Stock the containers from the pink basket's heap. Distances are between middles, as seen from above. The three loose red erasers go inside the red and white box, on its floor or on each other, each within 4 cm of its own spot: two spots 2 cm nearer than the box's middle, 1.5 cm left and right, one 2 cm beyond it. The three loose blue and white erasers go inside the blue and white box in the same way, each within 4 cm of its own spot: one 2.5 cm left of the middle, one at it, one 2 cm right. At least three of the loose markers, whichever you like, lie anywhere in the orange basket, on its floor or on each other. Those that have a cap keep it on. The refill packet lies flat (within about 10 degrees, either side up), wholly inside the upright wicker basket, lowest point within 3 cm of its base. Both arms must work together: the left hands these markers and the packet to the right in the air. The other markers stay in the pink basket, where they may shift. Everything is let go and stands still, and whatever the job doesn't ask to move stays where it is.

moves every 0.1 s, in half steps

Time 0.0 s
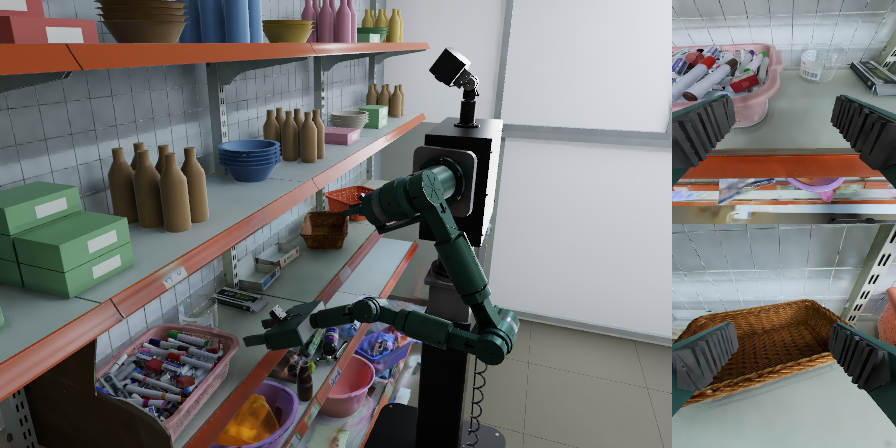C520 R508660740411533531533502594080e619654666 L448667519414540533537503593080e578641467

L491498491500500500494
L487494486499502498494
L485494483
L485494483501504497489
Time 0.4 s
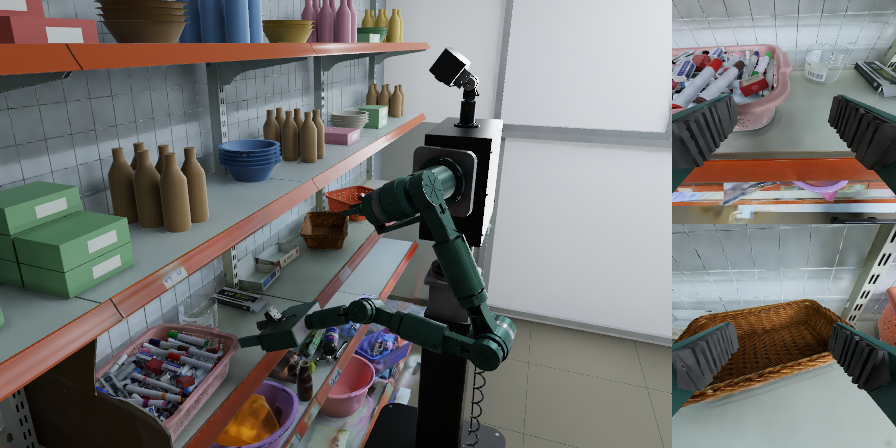C520 R508660740411533531533502594080e619654666 L445666515415540533537503593073e574641462

L483494483500504496489e465492448
L483494483498502496495
L485494483
L486494484
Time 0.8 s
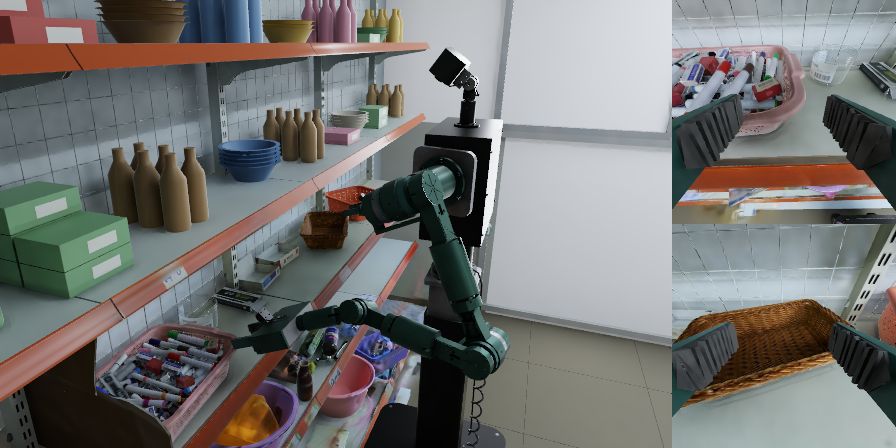C520 R508660740411533531533502594080e619654666 L441664511416542534538502592067e567640454

L486494484499502498488e467486453
L485496483500502496488e463482449
L485496483498504496495
L486494484
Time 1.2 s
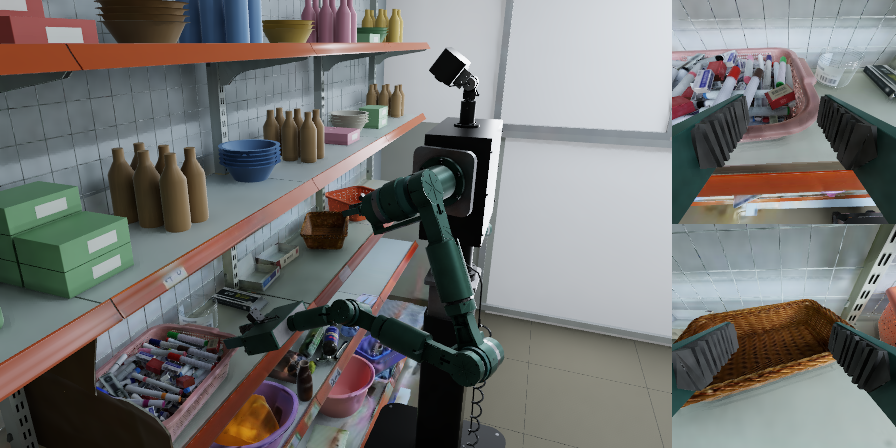C520 R508660740411533531533502594080e619654666 L437662507417543535539501592056e561637445

L485494483498500496500
L485496483498500496488
L485494483498500496488
L485496483500500496495
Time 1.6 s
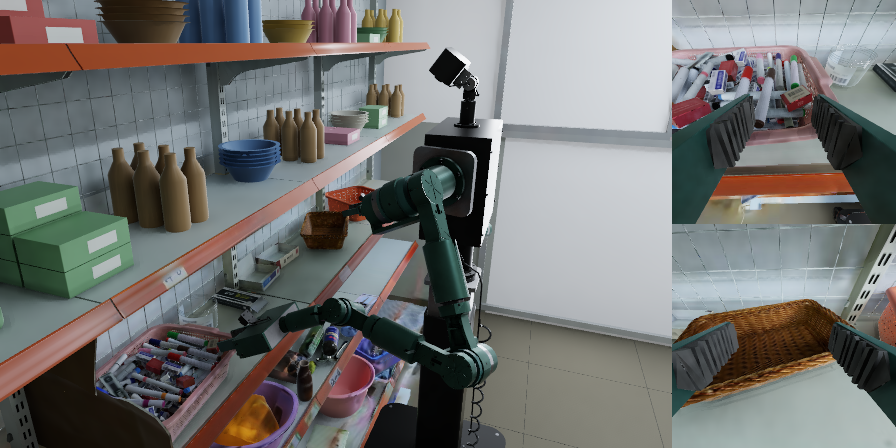C520 R508660740411533531533502594080e619654666 L434661502418546533538501592046e555635440

L485496483e472476464
L488494484498500496500e473474466
L494498492
L495498494499502498488
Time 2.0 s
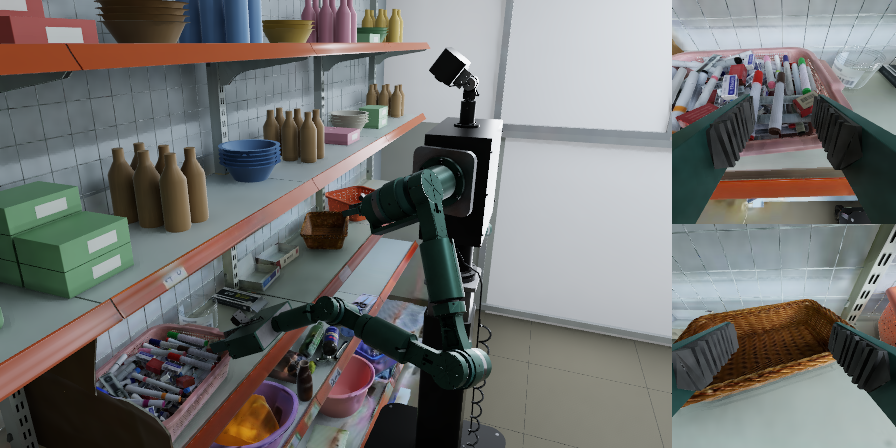C520 R508660740411533531533502594080e619654666 L431660499419548533538501592043e550631434

L492498488501500497488
L491498486499500498495
L493498490498500496500
L494498492
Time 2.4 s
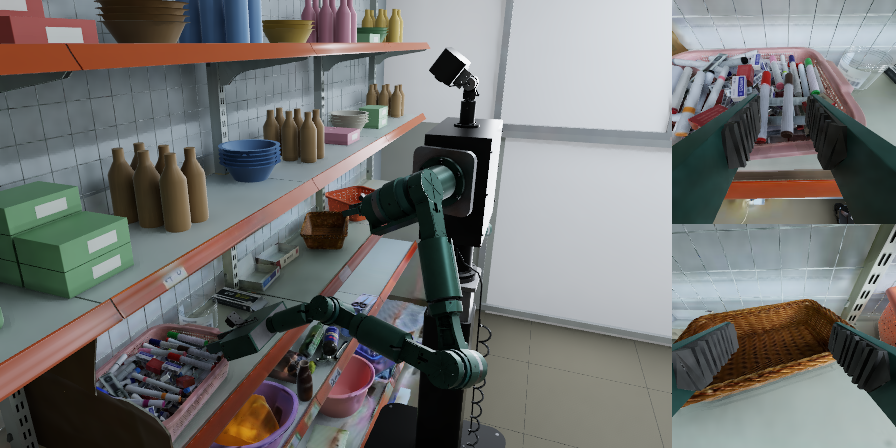C520 R508660740411533531533502594080e619654666 L428659496419549532537501593036e547629431

L494500492
L495500494499500498500e485482483
L496498495e483480482
L496498495499500498500
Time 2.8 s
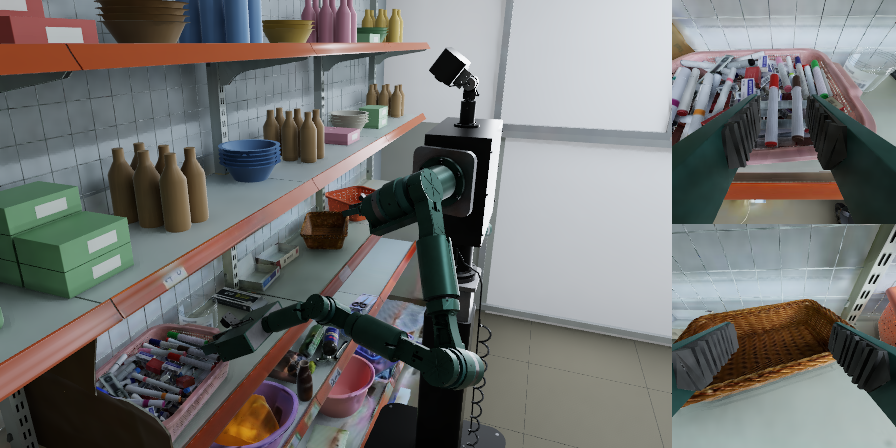C520 R508660740411533531533502594080e619654666 L427658494419550531536501593036e545626428

hold
L500502500499500498492
L498502496499500498492
L498500496
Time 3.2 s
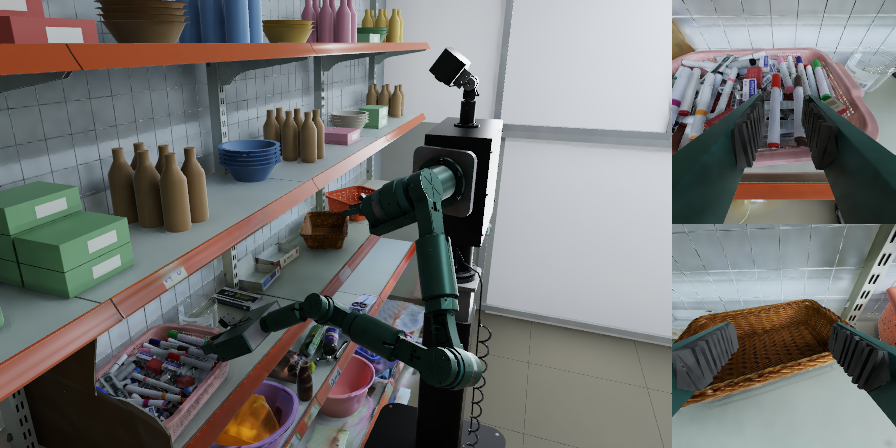C520 R508660740411533531533502594080e619654666 L426658493420551531536501593030e543625427

L498500496e489482485
L498500496501500497500e486480484
L498500496
L498500496
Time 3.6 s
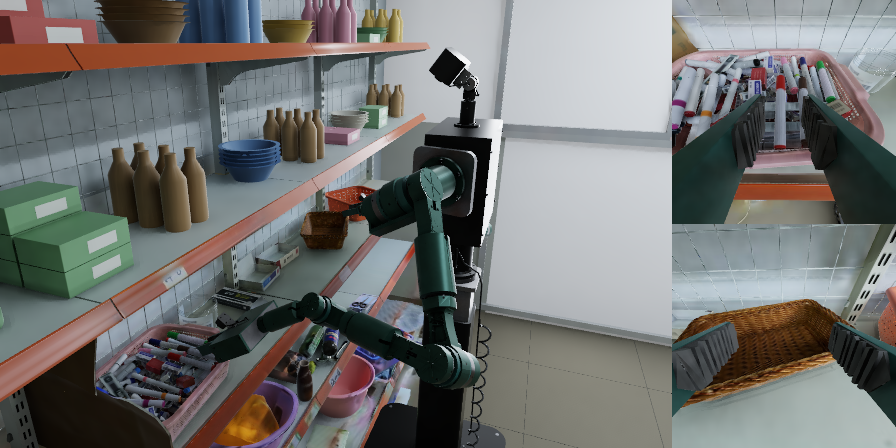C520 R508660740411533531533502594080e619654666 L425658491420552530535500594030e542622425

L498500496498500496500
L498500496
L498502496
hold
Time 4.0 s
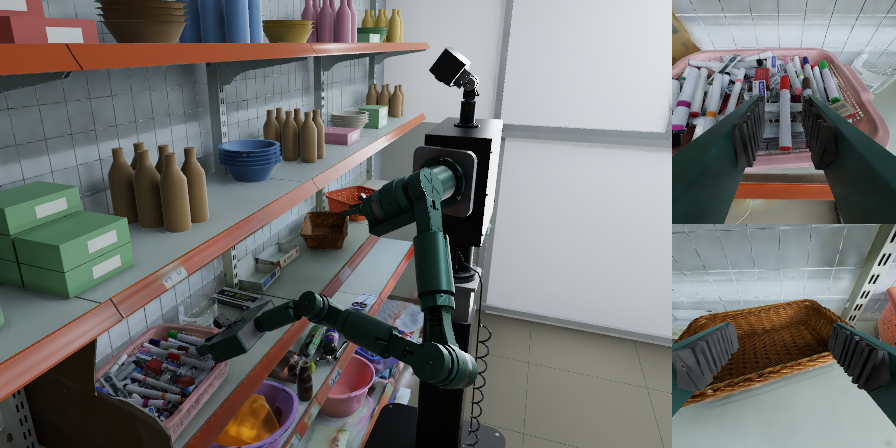C520 R508660740411533531533502594080e619654666 L424658490420553530535500594030e539620424

L502502504
L504502503
L504502503
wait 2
L499510503497500493500
L498520501495500485500
L498512501496502491500
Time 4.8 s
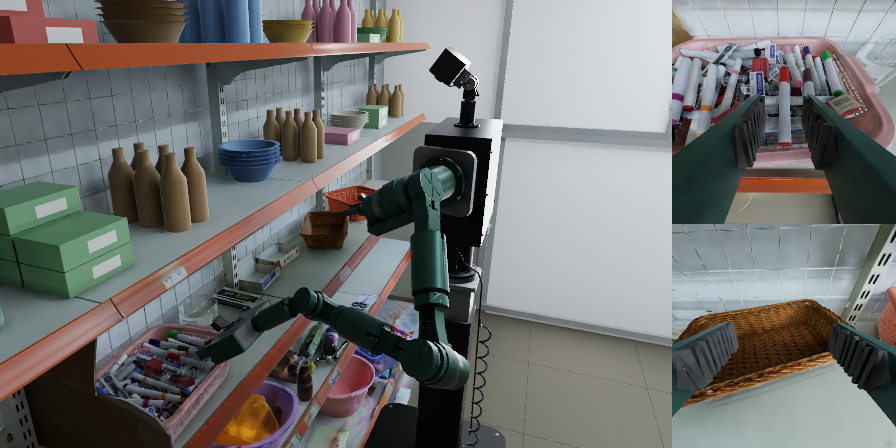C520 R508660740411533531533502594080e619654666 L424660490424558529536500593030e534617422

L498510501497502493500
L498516501497500488500
L496516502495500489500
L497514504496500491500
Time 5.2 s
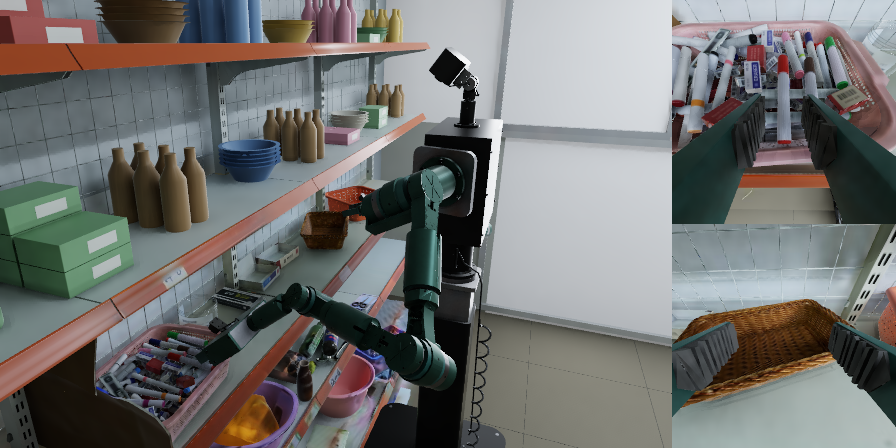C520 R508660740411533531533502594080e619654666 L423663491429564527536500593030e528614420

L498512501496500491500
L498508501497500493500e472478491
L498506501e480484494
L498508501
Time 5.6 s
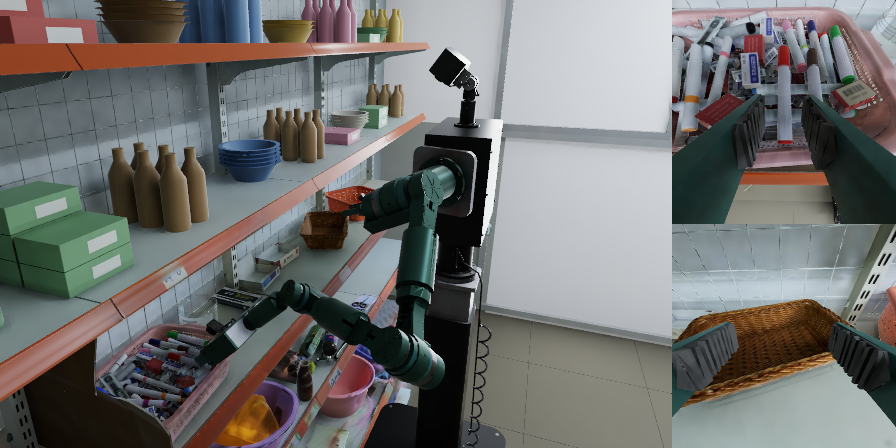C520 R508660740411533531533502594080e619654666 L423665491431568526536500593030e523611419

L498510501498500496500
L498510501
L498506501
L500508500499500498500
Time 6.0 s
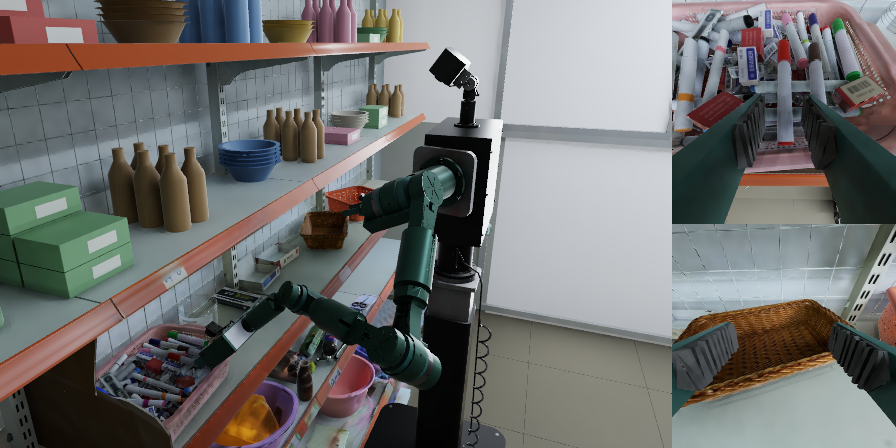C520 R508660740411533531533502594080e619654666 L423667491432569526536500593030e521611419

L501510502498500496500
L499508503
L498506501
L498508501e493494499
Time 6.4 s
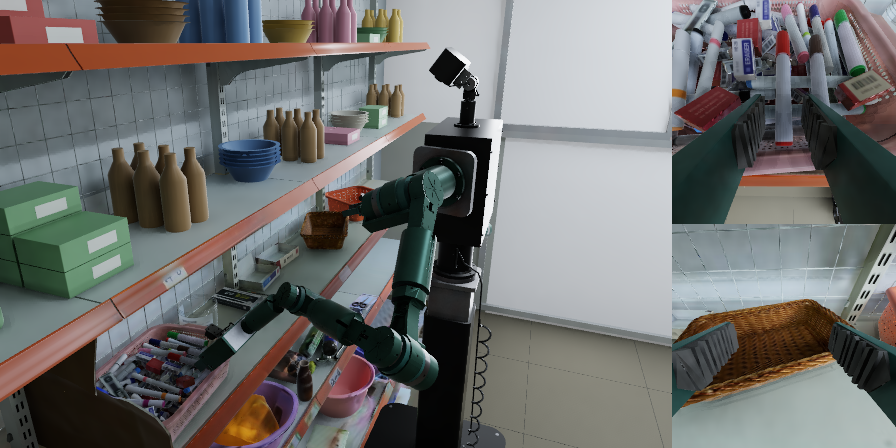C520 R508660740411533531533502594080e619654666 L422669491434570525535500594030e520611419

L498508501e493494499
L498508501
L500506500
L500502500500500500471
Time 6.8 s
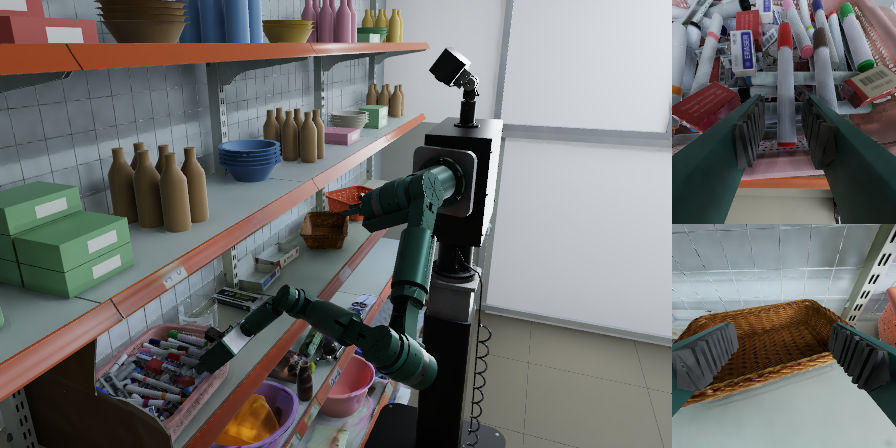C520 R508660740411533531533502594080e619654666 L422670491434571525535501594025e519611419

L501500502500500500471
L500500500500500500481
L500500500500500500487
L500500500500500500487
L500500500500500500487
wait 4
R496500491502494499500 L499488503
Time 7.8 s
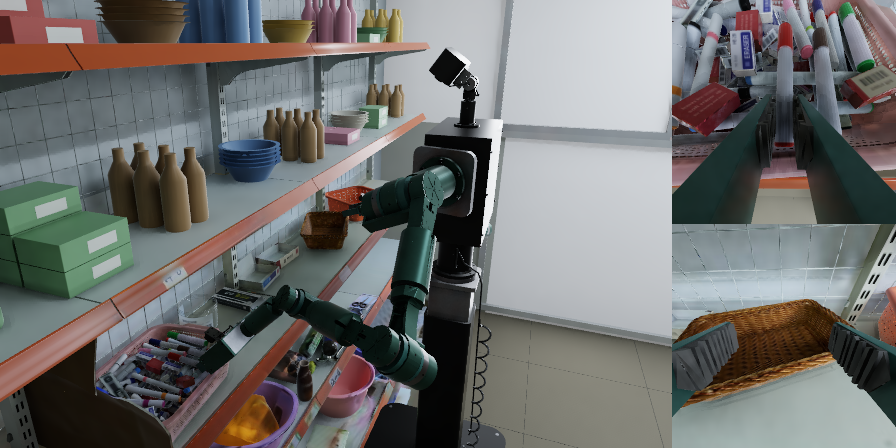C520 R508660739411533530533502594080e620654666 L422670491434571525536501593014e519610419

R492498482505488497500 L499476503
R491498480505486497500 L498472501
R490498478505486497500 L500474504499502498490
R489496476508484498500 L502474508
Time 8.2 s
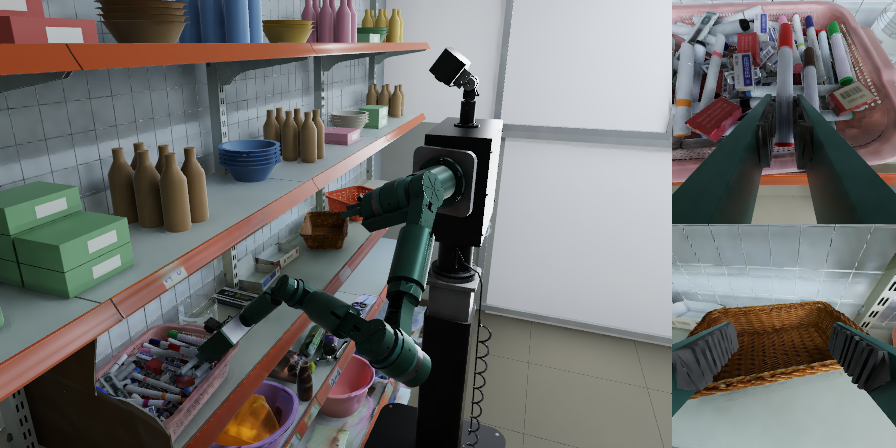C520 R506660735409534522523497597080e622655671 L422664493434571526537500593014e516607418

R488496475508484498500e525510544 L499474507500502500490
R489498476508484498500e522510547 L499474507499504503490
R493500486505490497500 L500484504
R493498486504490498493 L503492512500506500490e487480495
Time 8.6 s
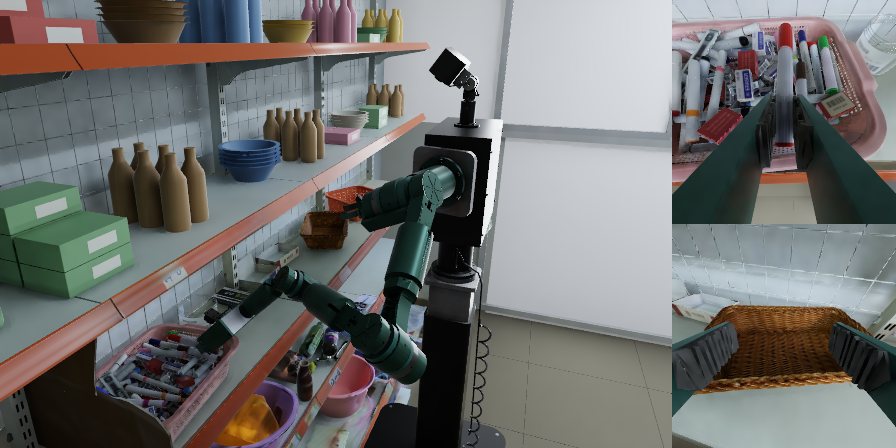C520 R504659730407534514513492599078e625657678 L422660494434570527539501592014e514604417

R489496476506486499493 L505492520498510501490e482476495
R489498476508484498500 L504490522496510502490
R488498475508484498500 L503490525498510501490
R493498486506490499500 L500494515498508501490
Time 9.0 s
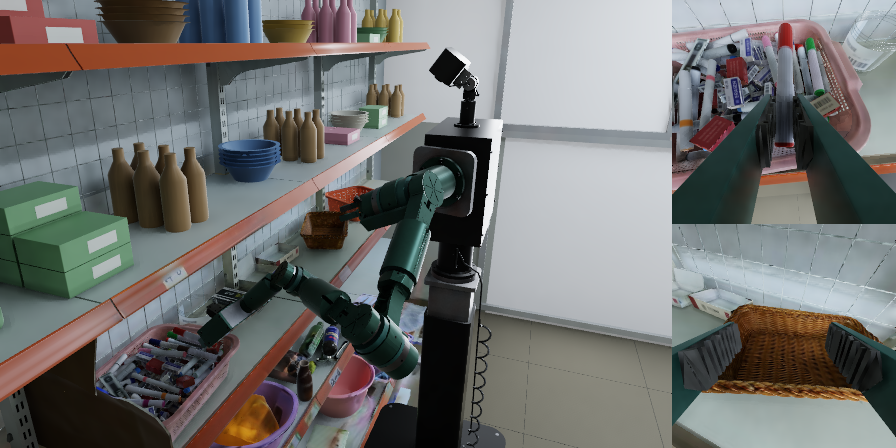C520 R502659725406535506502487599074e626658684 L423659498436571530545503589014e511600417

R493498486504492498500 L503498516499508503490
R491498480505488497500 L505500524499512503490
R490496478506486499500e504504531 L506500528499514503490
R492498477506486499500 L506498528497514504490
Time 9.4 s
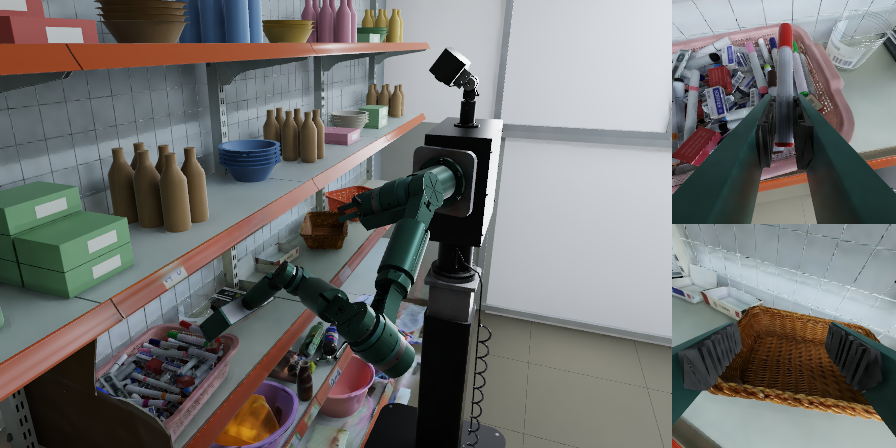C520 R500658721407536499493483598074e626658689 L424658503437570535553505585014e509599417

R492498477506488499500 L506500526496512502490e479486503
R492496477506488499493 L504500527498512501490e478486504
R492496477508486498493 L505498529499512503490
R492498477509486500500 L506500528497512504490
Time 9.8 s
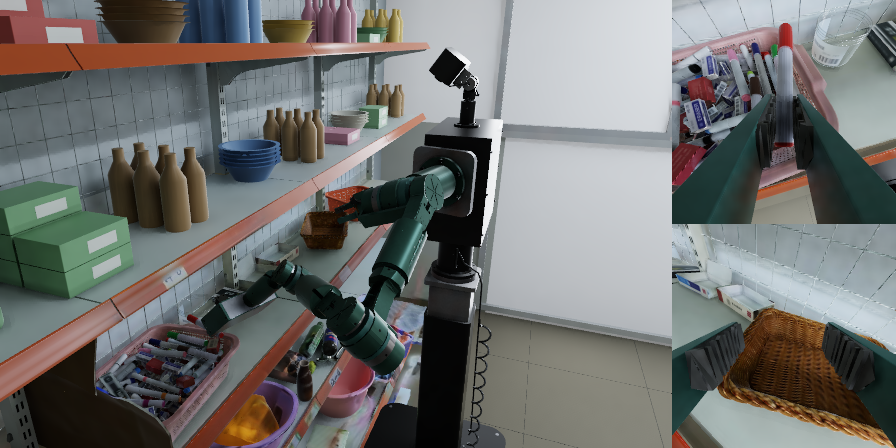C520 R498658716407537492483478596068e625659694 L425659509440570539560507580014e505597418

R491498476507488501500 L506500528497512504490
R492498477506488499500 L504498527499512503490
R492496477508488498500 L506498526499512503490e482488504
R491496476508488498500 L506500526499512503490
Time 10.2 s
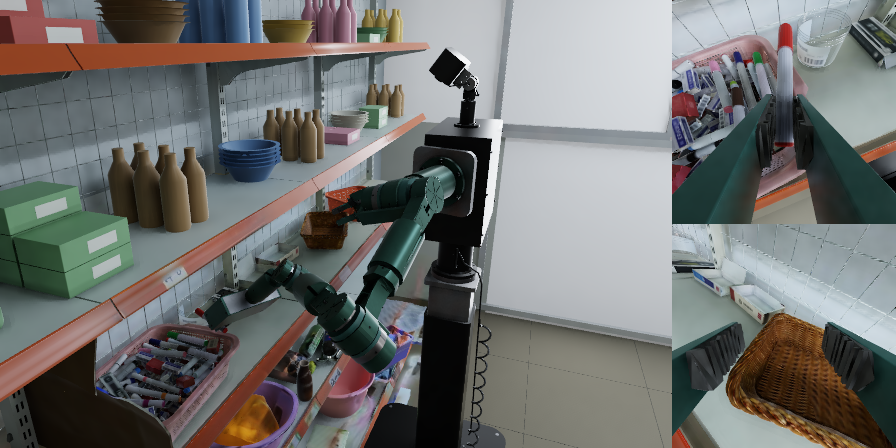C520 R496657711409538485474473593068e624659698 L427659515442569544567509574014e501596419

R493498475506486499500 L506498526499512503490
R493498475507486501500e493500528 L506498528497512504490
R493498477507488501500 L506500528497510504490
R493496477508490498493 L506498526499510503490
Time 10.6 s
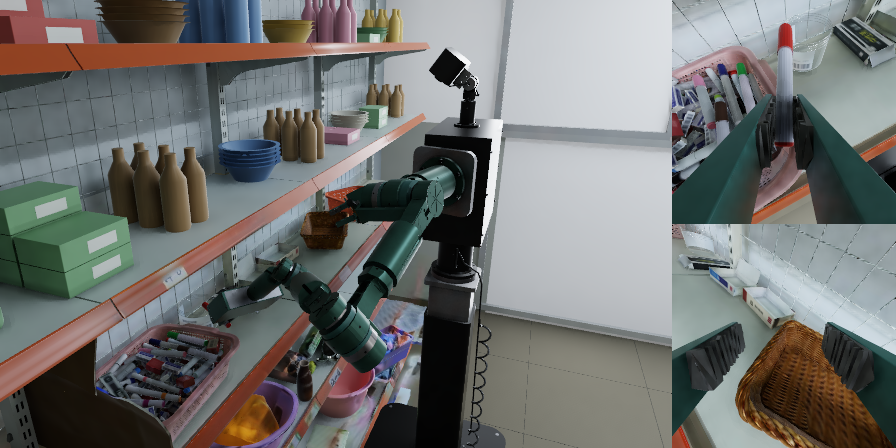C520 R495657705410539478465468588066e622659703 L428659521445568548573512567014e498597421

R493496475508488498493 L506498526499512503490
R493496475507488501500 L506500526497510504490
R493496475507488501500 L506500528499510503490
R493498475506488499500 L508498527499510503490
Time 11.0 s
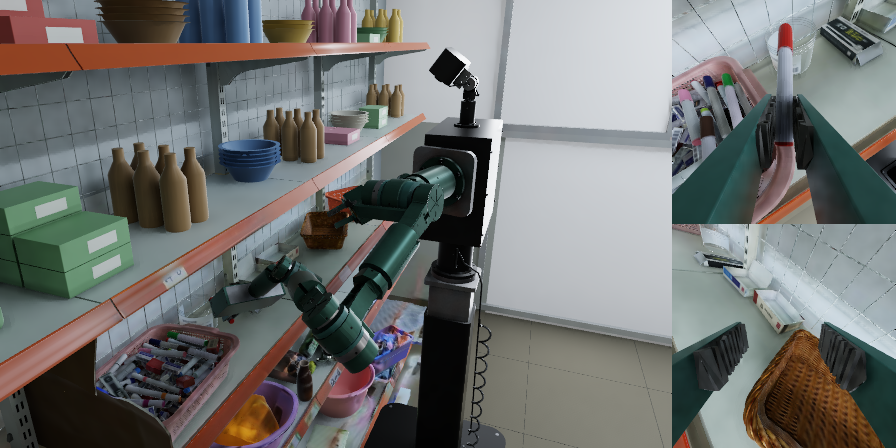C520 R493656699413540473457463582062e618660706 L430659527447568551578514561014e495598423

R493498477508490498500 L507498525500510504490
R494496474509490500500 L506498528500510504490
R494496474507490501500 L508502527497510504490
R494498474507490501500 L506498528499510503490
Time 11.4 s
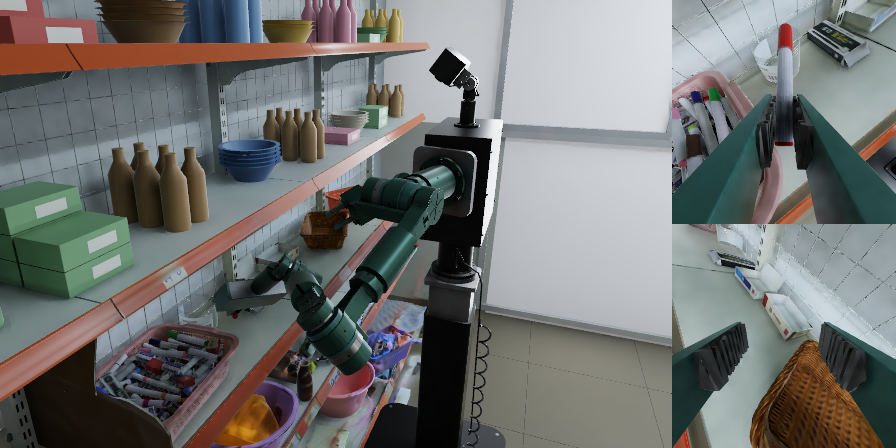C520 R492656693415542468451459577062e615660708 L432659533450567555582517554014e493601425

R494498474507488501500 L507498525499508503490
R494496474506490499493 L507500525499508503490
R495496476508490498493 L508500527499510503490
R496498473509490500500 L508500527499510503490
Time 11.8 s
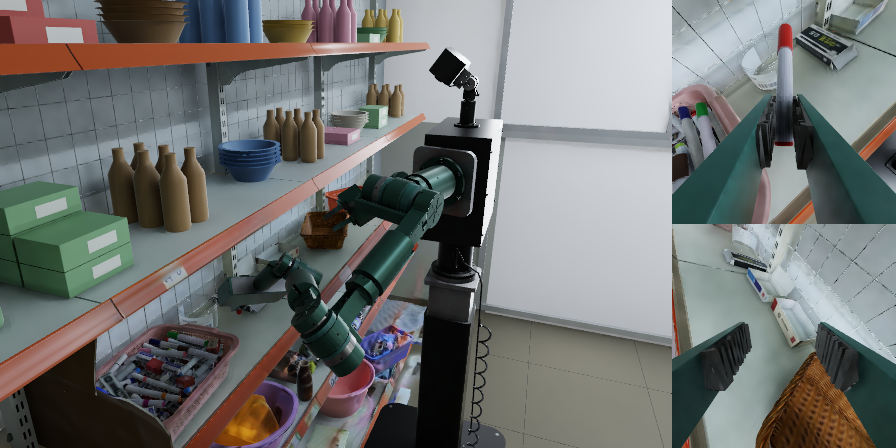C520 R491655688418544464444455570056e611660709 L433659538452566557585520548014e490603427

R496496473507490501500 L507500525500508504490
R495496476507490501500 L507498525500508504490
R495496476507492501500 L509500524497508504490
R496496473507492501500 L508500527497508504490
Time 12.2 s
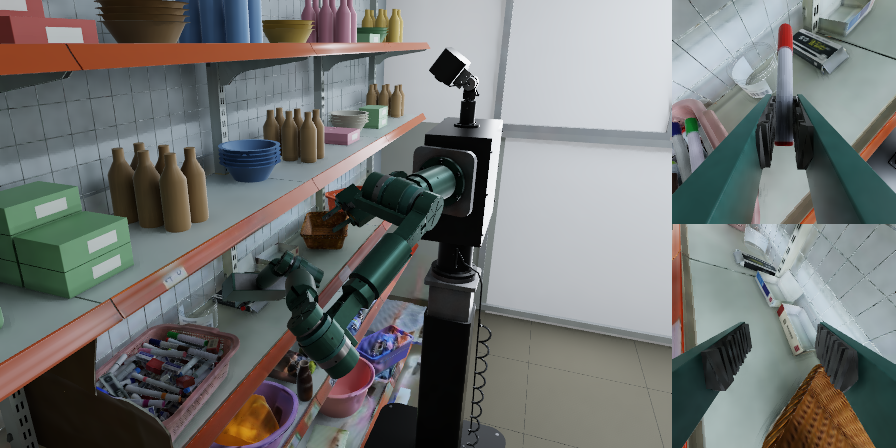C520 R490655682420546460440451563056e607660710 L435659544454566560588523543014e488607430

R498498472509492500500 L508498527499508503490
R497498475509492500500 L510498526499508503490
R497496475507492501500 L509500524499508503490
R497496475507492501494 L507500525500508504490
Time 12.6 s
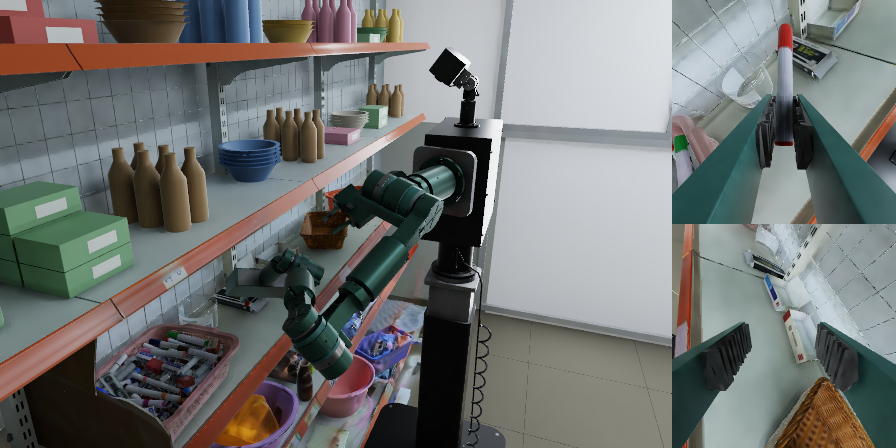C520 R490654676423548458437447556054e604660709 L438659550456565562590525537014e486610434

R499498474506492499494 L508500527500508504490
R499496474506492499500 L510500526499508503490
R498496472507494501500 L510500526499508503490
R497498475507494501500 L509500524499506503490e496524520
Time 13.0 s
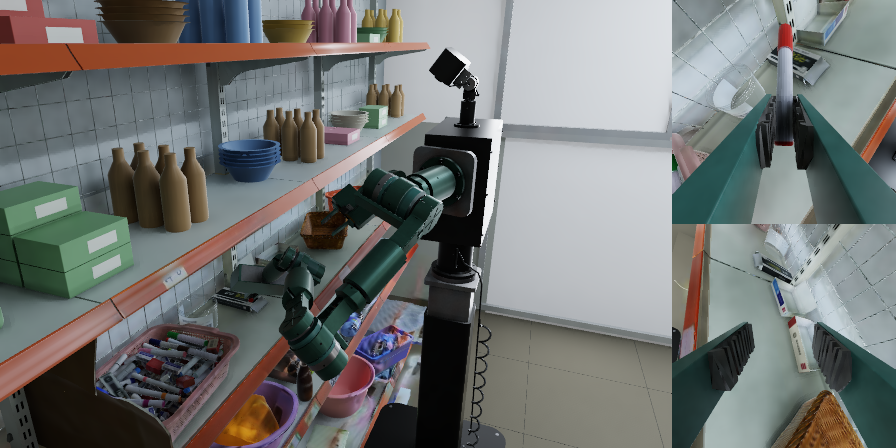C520 R490654670425550457434444550051e600659708 L440659555459565564591527531014e484613437

R499498474507494501500 L509500524499506503490e499526521
R499496474507494501500 L510500526499508503490
R501496473507494501500 L510500526500508504490
R501496473507494501500 L512500525500506504490
